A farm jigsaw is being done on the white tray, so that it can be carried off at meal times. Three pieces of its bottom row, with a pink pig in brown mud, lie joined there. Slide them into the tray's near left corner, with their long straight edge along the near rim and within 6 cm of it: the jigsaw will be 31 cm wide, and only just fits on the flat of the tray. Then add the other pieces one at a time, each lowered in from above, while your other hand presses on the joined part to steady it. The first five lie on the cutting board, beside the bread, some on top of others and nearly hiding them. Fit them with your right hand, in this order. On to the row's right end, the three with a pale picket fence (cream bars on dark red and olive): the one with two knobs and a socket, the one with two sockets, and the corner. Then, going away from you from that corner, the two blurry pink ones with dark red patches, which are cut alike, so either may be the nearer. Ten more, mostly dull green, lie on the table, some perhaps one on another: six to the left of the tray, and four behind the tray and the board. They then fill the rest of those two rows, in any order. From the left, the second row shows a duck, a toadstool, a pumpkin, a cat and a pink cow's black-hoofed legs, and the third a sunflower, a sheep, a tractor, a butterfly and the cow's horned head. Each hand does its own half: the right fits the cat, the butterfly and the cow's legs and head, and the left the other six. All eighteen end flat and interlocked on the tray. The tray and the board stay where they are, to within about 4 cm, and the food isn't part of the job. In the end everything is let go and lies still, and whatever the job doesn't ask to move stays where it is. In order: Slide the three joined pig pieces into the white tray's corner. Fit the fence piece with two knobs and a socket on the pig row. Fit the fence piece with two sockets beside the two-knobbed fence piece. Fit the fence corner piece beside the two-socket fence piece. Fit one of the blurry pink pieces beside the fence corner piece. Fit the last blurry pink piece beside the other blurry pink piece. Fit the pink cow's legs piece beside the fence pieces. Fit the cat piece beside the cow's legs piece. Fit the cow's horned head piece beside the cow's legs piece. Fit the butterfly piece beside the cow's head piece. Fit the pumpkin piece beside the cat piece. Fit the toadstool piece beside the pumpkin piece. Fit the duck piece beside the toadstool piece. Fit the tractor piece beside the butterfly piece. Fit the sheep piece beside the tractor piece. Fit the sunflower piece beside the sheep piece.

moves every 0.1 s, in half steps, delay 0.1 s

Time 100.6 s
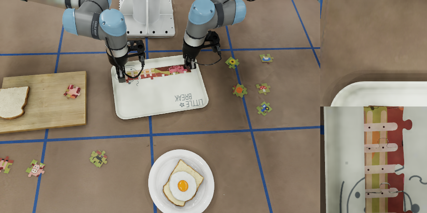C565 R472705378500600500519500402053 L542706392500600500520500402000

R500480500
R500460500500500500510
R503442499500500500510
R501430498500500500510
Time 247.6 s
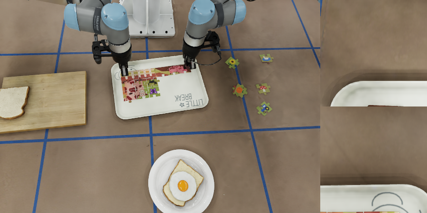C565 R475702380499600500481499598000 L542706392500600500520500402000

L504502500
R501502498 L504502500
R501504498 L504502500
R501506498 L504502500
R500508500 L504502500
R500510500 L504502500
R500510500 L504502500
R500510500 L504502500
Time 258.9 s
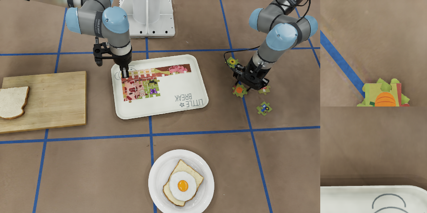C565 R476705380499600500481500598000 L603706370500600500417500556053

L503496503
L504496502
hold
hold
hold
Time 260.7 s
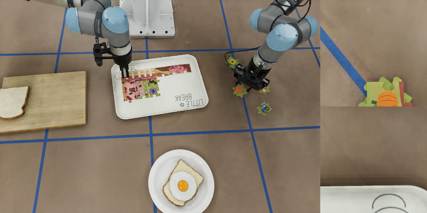C565 R476705380500600500481500598000 L603706370500600500417500556053

L497502501500500500494
L497500501500500500494
L499500502500500500494
hold
L500500500500500500494
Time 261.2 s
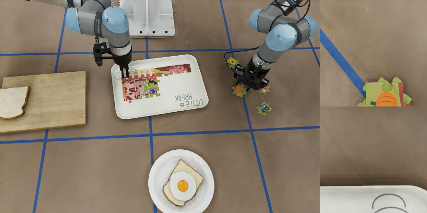C565 R476705380500600500481500598000 L603707370500600500417501556047

L500500500500500500495
L500498500500500500495
L500498500500500500495
L499500502502500501492
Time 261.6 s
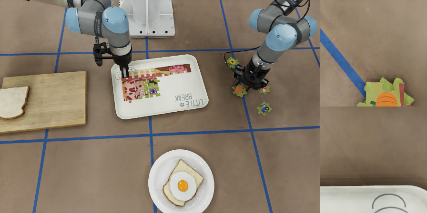C565 R476705380500600500481500598000 L603707370501600499417501556044

L499500502502500501493
L500500500502500501493
hold
hold
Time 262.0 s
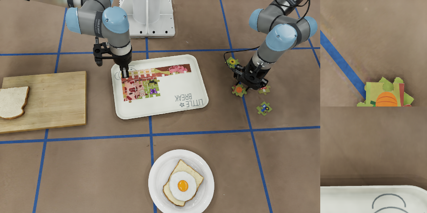C565 R476705380500600500481500598000 L603707370500600500417500556043

hold
hold
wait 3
L503490499
L503480499
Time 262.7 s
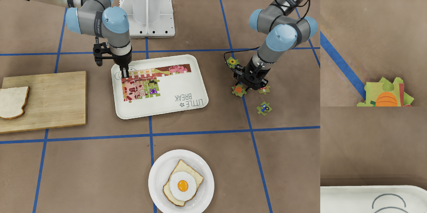C565 R476705380500600500481500598000 L603707370500600500417500556043

L503454499
L503430499
L503412499
L503402499
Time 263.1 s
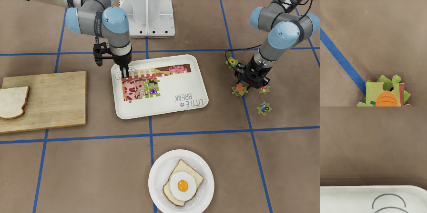C565 R476705380500600500481500598000 L603702370500600500417500556043

L503396499
L503392499
L503416499
L502442501
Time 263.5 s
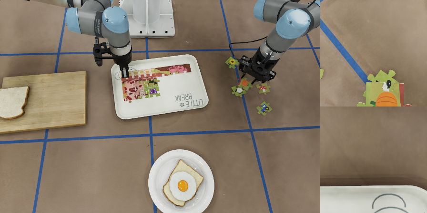C565 R476705380500600500481500598000 L603691370500600500417500556043

L502466501
L502482501
L503492499
L503496499
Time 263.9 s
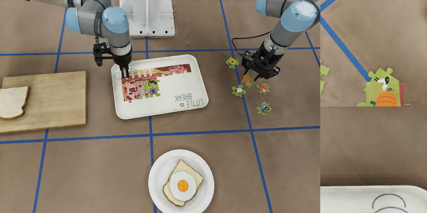C565 R476705380500600500481500598000 L603685370500600500417500556043

hold
hold
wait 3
L482506497500506500490
L432522490500522500490
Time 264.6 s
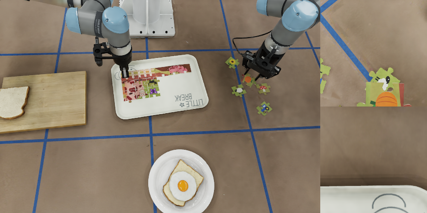C565 R476705380500600500481500598000 L603685370500600500417500556043

L360544485501544498490
L276564488501568498490
L303556493501560498490
L248560508500574500490
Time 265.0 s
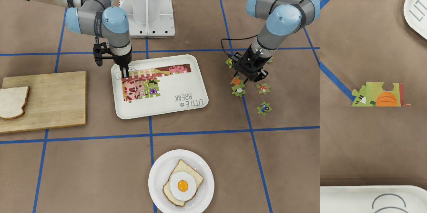C565 R476705380500600500481500598000 L590689369500600500427500568043

L209556527500582500490
L261542527500566500490
L239534544500570500490
L252522554499566502490
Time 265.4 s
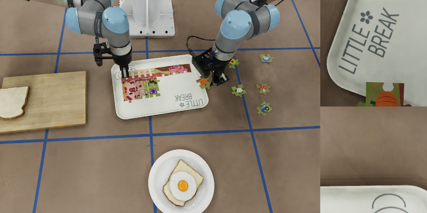C565 R476705380500600500481500598000 L559695370501600500450500587043

L288514552499556502490
L345508542499540502490
L402504530500526500490
L446504518500514500490
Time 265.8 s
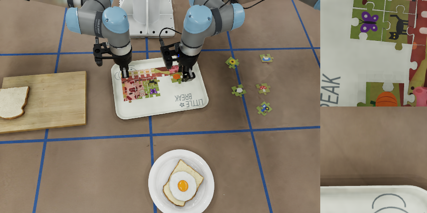C565 R476705380500600500481500598000 L534697375500600500472500596043

L472502510500506500490
L487502505
L492502503
L497502503
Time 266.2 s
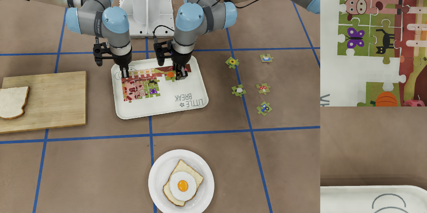C565 R476705380500600500481500598000 L530698377500600500476500597043

hold
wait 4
L489514495
L463540490
L449552487
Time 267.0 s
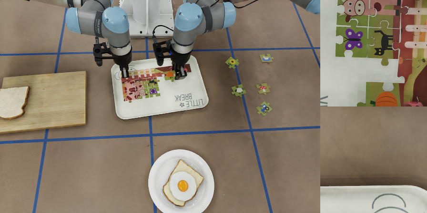C565 R476705380500600500481500598000 L529698377500600500476500597043

L453546488
L465532491
L480518496
L488508497
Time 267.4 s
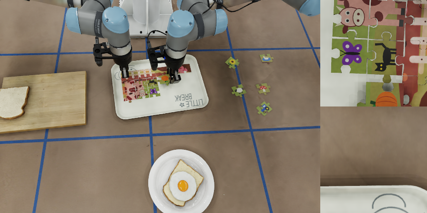C565 R476705380500600500481500598000 L524704376500600500476500597043

L494504499
hold
hold
hold
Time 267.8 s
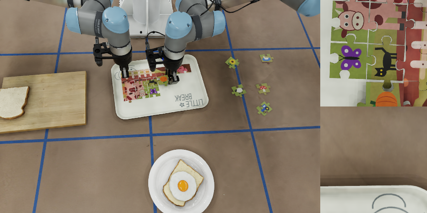C565 R476705380500600500481500598000 L523705376500600500476500597043

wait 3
L502502501
L502504501
L503506499
L503508499
L503508499
L503508499
L502506501
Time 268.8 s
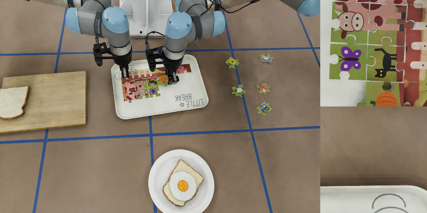C565 R476705380500600500481500598000 L522705375500600500476500597043

L502504501
hold
hold
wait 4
L500500500500500500514
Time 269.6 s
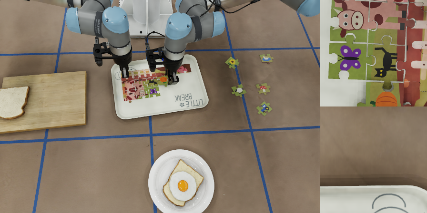C565 R476705380500600500481500598000 L523706376500600500476500597043

L500500500500502500510
L500500500500502500510
L500500500500500500510
L500490500500500500505
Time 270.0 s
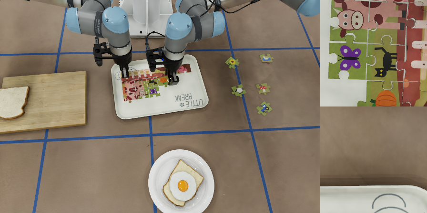C565 R476705380500600500481500598000 L523706376500600500476500597051

L500480500
L500456500
L500434500
L501416498
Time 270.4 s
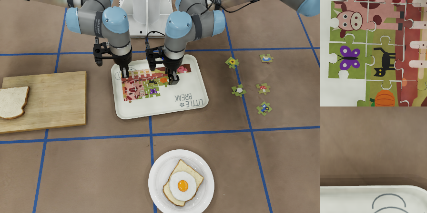C565 R476705380500600500481500598000 L523704376500600500476500597053

L502406496
L499400497
L499398497
L497396497
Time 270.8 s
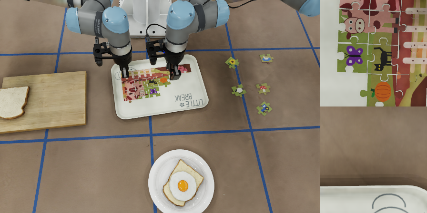C565 R476705380500600500481500598000 L523694376500600500476500597053

L497394497
L499418497
L499442497
L499466497
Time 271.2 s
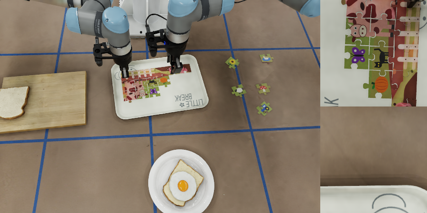C565 R476705380500600500481500598000 L523682376500600500476500597053

L499480497
L497488497
L496492498
L498496499
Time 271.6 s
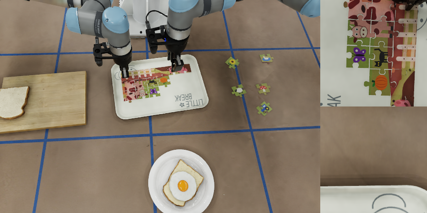C565 R476705380500600500481500598000 L523679376500600500476500597053

hold
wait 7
L502504501
hold
hold
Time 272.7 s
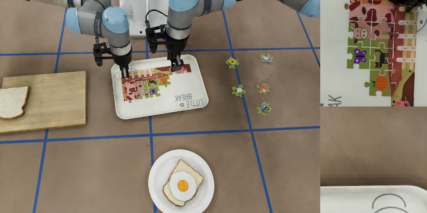C565 R476705380500600500481500598000 L523679375500600500476500597053

hold
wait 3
L498498499500460500500
L498498499500422500500
L500498500500384500500
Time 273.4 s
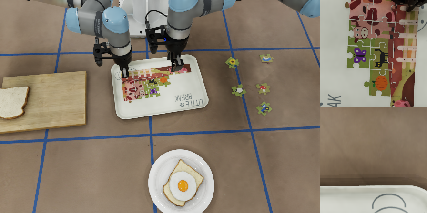C565 R476705380500600500481500598000 L523679376500600500472500596053

L500498500500360500500
L498498499500348500500
L498498499500340500500
L498498499500338500500
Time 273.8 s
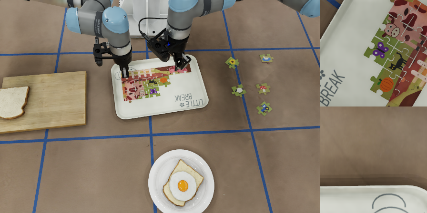C565 R476705380500600500481500598000 L523679376500600500427500568053

L498498499500336500500
L498498499500336500500
L498498499500336500500
L498498499500376500500
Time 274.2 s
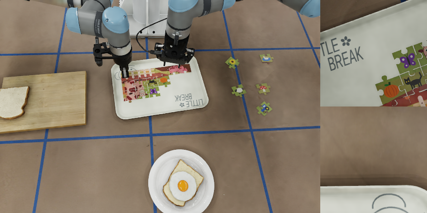C565 R476705380500600500481500598000 L523679375501600500400501506053

L498498499500416500500
L498498499500452500500
L498498499500476500500
L498498499500488500500
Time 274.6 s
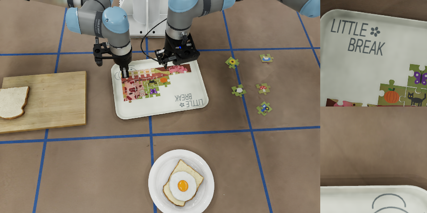C565 R476705380500600500481500598000 L523679375501600500406501465053

hold
hold
hold
L503502497499498502500
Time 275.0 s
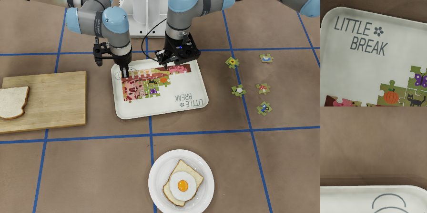C565 R476705380500600500481500598000 L523679375501600500408501461053

L521508492500492500500
L547520481500478500500
L583534470500462500500
L619544462500446500500
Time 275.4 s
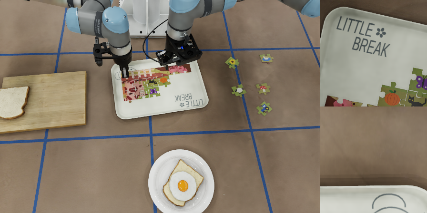C565 R476705380500600500481500598000 L525680375500600500410500457053

L653554455500432500500
L683558451500418500500
L707560450499408497500
L727558454499400497500
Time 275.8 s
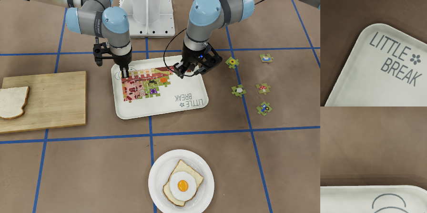C565 R476705380500600500481500598000 L541686370500600500424501435053

L741554463498396499500
L748546472500392500500
L750538482500394500500
L743528492500396500500
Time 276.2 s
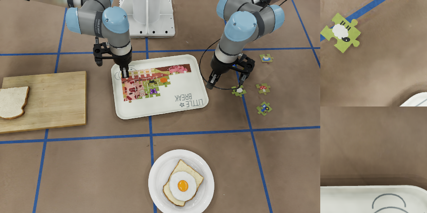C565 R476705380500600500481500598000 L569693365501600500458501409053

L730520502499402502500
L709514510499410502500
L681508515499422502500
L648504516499436502500
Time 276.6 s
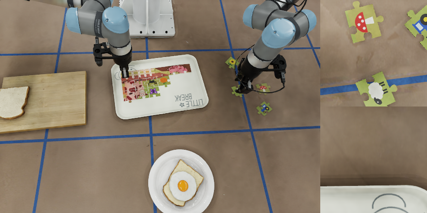C565 R476705380500600500481500598000 L596696364500600500499500400053

L609502515500454500500
L571500511500470500500
L543500508500484500500
L524500504500492500500
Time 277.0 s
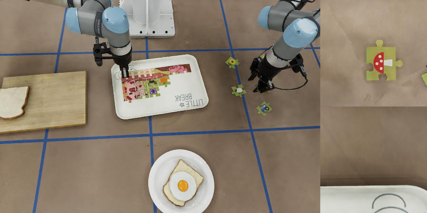C565 R476705380500600500481500598000 L610696366500600500521500402053

L513500501
L508500501
L506500501
L504500500
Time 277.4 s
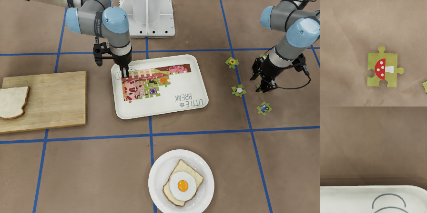C565 R476705380500600500481500598000 L612696366500600500524500403053

hold
hold
hold
hold
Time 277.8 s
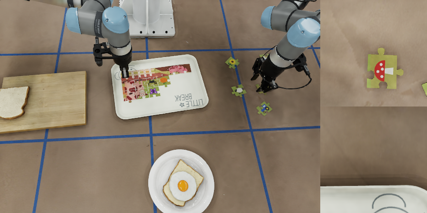C565 R476705380500600500481500598000 L613696366500600500524500403053

hold
L516520503500502500500
L552558512500508500500
L571576518500510500500
L563568516500510500500
L545550513500506500500
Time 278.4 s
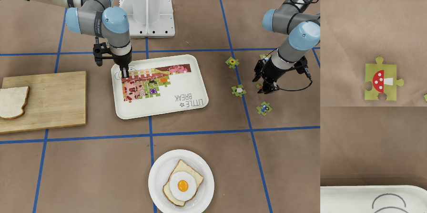C565 R476705380500600500481500598000 L617701367500600500521500402053

L526528509
L513514506
L505508504
L501504503
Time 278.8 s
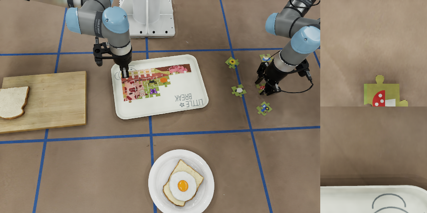C565 R476705380500600500481500598000 L622705368500600500519500402053

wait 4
L500500500
L500502500
L500504500
L500506500
L500508500
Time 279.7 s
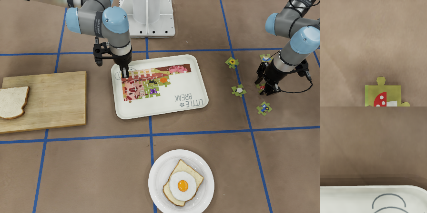C565 R476705380500600500481500598000 L622706368500600500519500402053

L498508499
L498506499
L498504499
hold
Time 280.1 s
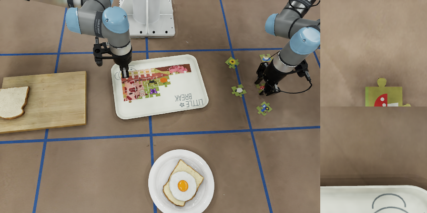C565 R476705380500600500481500598000 L622707369500600500519500402053

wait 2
L499500497500502500495
L499500497500500500495
L498500499500502500495
hold
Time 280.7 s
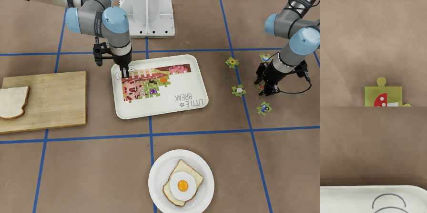C565 R476705380500600500481500598000 L622707368500600500519500402052

L499500502500500500492
L501500503500500500494
L501500503500500500494
L501500503500500500494
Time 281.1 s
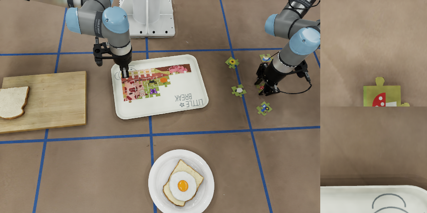C565 R476705380500600500481500598000 L622707368500600500519500402047

L504496502500500500492
L504494502500500500492
L504496502500498500493
L506496502
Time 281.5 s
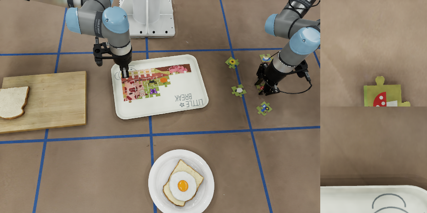C565 R476705380500600500481500598000 L622707368500600500519500402044

L504496502
L504496502
L502496501
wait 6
L500492500
L500482500
L500462500500518500490
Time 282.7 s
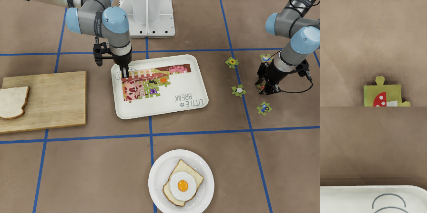C565 R476705380500600500481500598000 L622706368500600500520500402044

L500446500500534500490
L500432500500548500490
L500424500500558500490
L500422500500562500490
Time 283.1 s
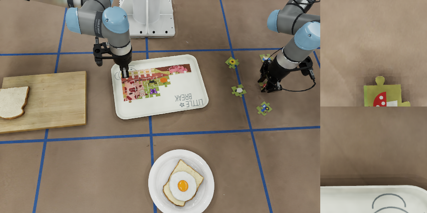C565 R476705380500600500481500598000 L622700368500600500509500400044

L500420500500566500490
L500418500500566500490
L500418500500566500490
L500438500500596500490
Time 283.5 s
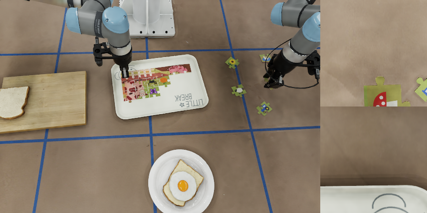C565 R476705380500600500481500598000 L622690368500600500482500402044

L500458500500624500490
L500476500500650500490
L500488500500668500490
L500494500500678500490
